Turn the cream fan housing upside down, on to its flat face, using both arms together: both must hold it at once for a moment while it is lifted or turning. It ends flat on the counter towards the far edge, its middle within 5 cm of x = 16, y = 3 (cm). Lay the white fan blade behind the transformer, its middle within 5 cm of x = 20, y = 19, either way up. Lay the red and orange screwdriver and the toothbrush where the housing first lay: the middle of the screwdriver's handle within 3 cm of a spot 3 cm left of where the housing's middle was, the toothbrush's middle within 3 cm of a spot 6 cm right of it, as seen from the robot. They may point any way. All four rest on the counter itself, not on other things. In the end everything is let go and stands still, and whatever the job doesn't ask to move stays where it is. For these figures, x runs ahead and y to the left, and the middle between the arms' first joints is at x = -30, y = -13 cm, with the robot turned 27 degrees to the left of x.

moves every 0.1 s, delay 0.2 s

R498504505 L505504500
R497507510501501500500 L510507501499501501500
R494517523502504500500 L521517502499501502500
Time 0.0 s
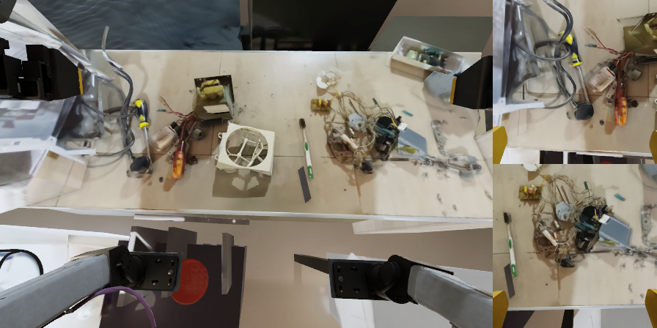C569 R585562304501589546600501496093 L423561310500587549600501498093

R490525534504505500500 L532521503500502503500
R487533549506508500500 L541528504500502505460
R487537559508511500500 L545529506502501506460
R487538567510513499476 L547531508503500507467
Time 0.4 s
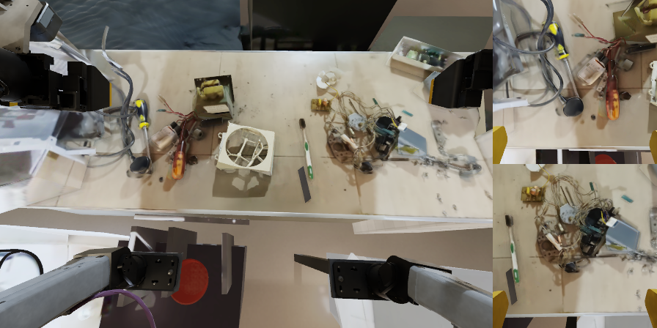C569 R581570310500589545600502495093 L434571310503591542600501491075

R487538570511514499476 L547533510504498507488
R488537571513514499487 L547534512504497506494
R488536571513515499500 L547538515503497506500
R488537569513515499500 L547543517502497506500
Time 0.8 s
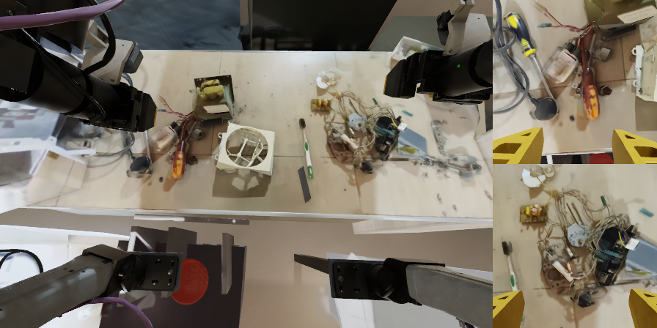C569 R575585328505588548599502487069 L453583309501592539598507482042

R487537569513514499500 L548545516502498506500
R487539567513514500500 L548545516503499506500
R487540566513514500500 L548545515503499506500
R488539566514514500500 L541541515503499505500
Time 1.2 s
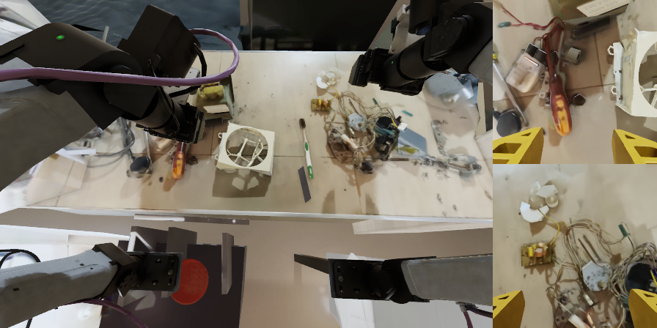C569 R570601346511585552597502477069 L470599312497594535597512477042

R487535568515513499500 L535537513503499505500
R488524565516512500500 L524526512504499504500
R489518560516511500500 L518517511504499503500
R493509546513510500500 L510506509505498502500
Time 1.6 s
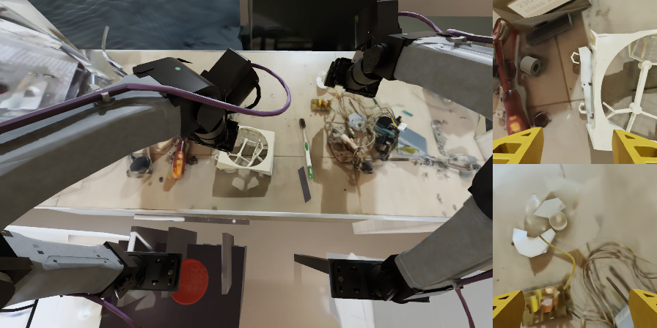C569 R565619362516583554595502467069 L482613314493594532595516474042

R496505536511508499500 L505499508505498501500
R498498524509506499500 L503496507505498501500
R499495517507504499500 L502496506504499501500
R499493513506503499500 L501496505504499502500
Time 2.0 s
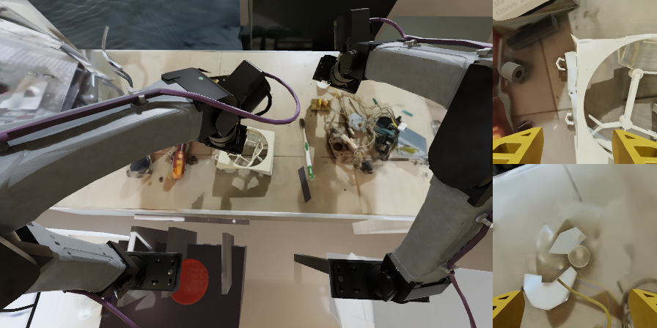C569 R563625371520579559592505462069 L484615315493594533595516475042

R499494512505503499500 L501496505503499502500
R499495511504502499500 L501497504503499502500
R498496510504502499500 L501497504
R498497508503502499500 L500499502
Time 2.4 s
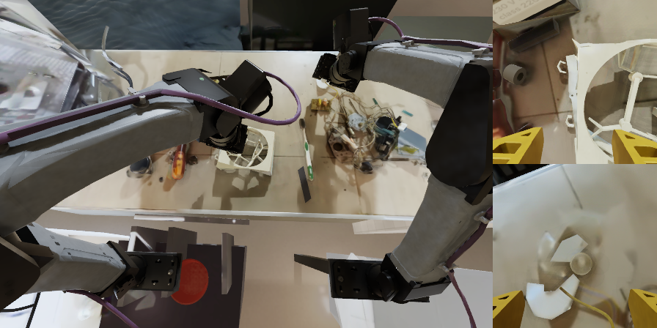C569 R564624373521577560592506461069 L485615316492593536596518476042

R499500504
hold
hold
hold
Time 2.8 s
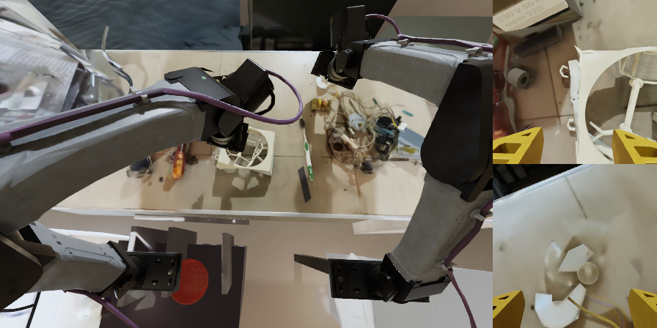C569 R563623375522575562591506460069 L485614316491593537595519477042

hold
R497501500496499502500 L499502499
R494503500493499504500 L499503500
R492510499488499505500 L498510501499501500500
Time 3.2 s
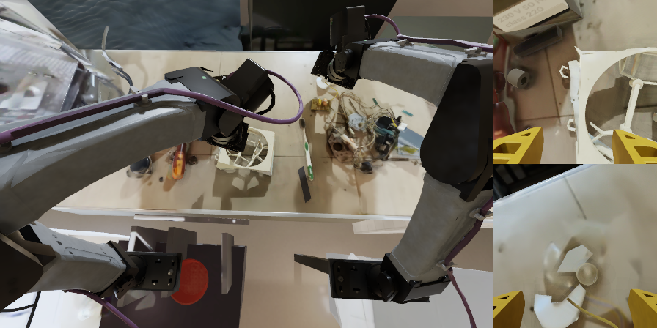C569 R563623375523575562591506459069 L485614316491593537595519477042

R490520493483498507500 L497516502
R490534490482498507500 L496526503
R492542486483497506500 L494535503
R495542485486498505500 L494537503
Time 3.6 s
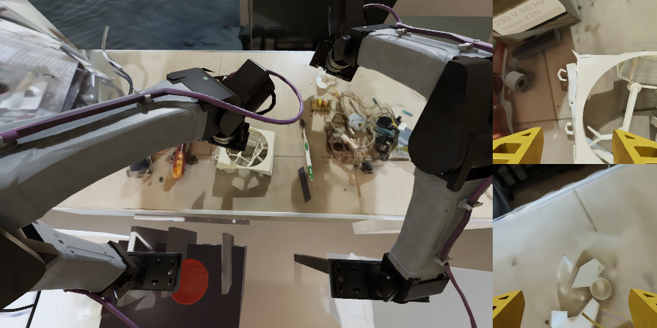C569 R561623380521578559591508458069 L485616317492592538596518477042

R497537488490498504500 L495534504
R498525491493498504500 L496524505
R498517493495498504500 L496517503
R497512494496498504493 L495512501499503500490
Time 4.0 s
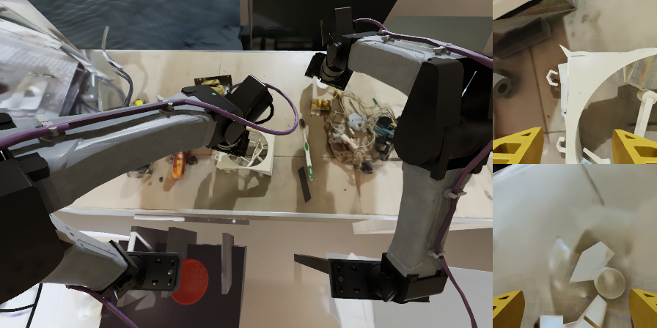C569 R560633378520583552591505458069 L485625318490592537596519477042

R497511494496498504493 L494510499499503500490
R497510494496498504500 L493510497498503501495
R498510494496498504500 L493509496497502501500
R497509494497498503500 L493508496497502501500
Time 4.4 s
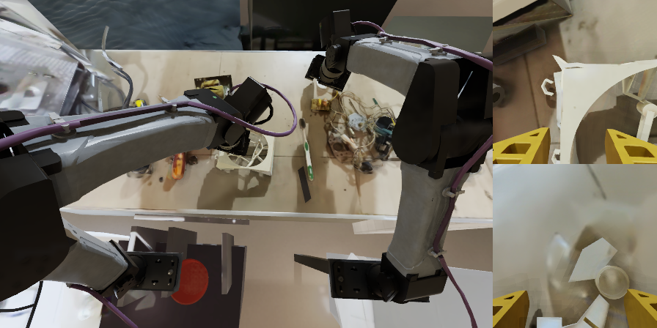C569 R560634378519584552591505458063 L486626319492592538596518477033

R497509494497498503500 L493508497497502501500
R497509494497498503492 L494507496498502501488
R499508494497499502492 L498505497498502500488
R500508494497499501500 L501502498499501499493
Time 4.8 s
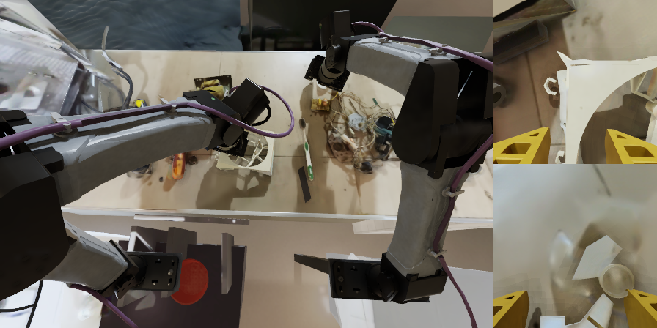C569 R559634378517584551591507459059 L484628319490592537595520476028

R502506495 L502499499
R503504496
R503504497
R503503497498501499494 L500499500500500500491
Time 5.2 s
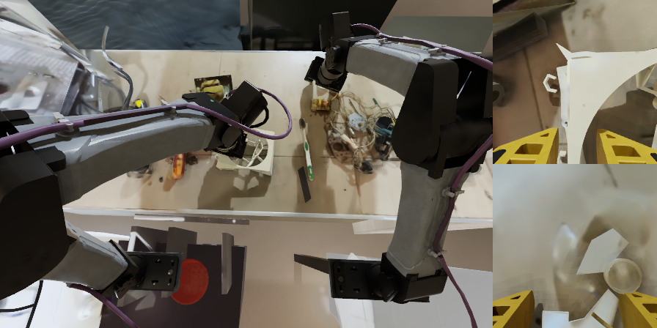C569 R558635377515585551591508460055 L484629318491593537595519475021

R503503497498501499494 L500499500500500500491
R502503497 L500499500500500500495
R500503497
R500503497
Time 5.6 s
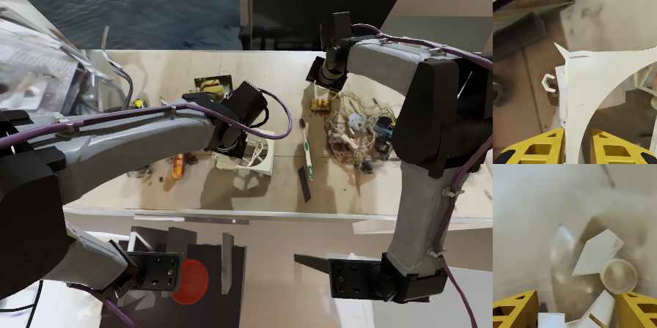C569 R559635377515585551591508460050 L484629318491593536595519475013

R501503497
R501503497499500500460 L500499500500500500487
R501503497499500500460 L500499500500500500487
R500503498499500500460
R500503498499500500460
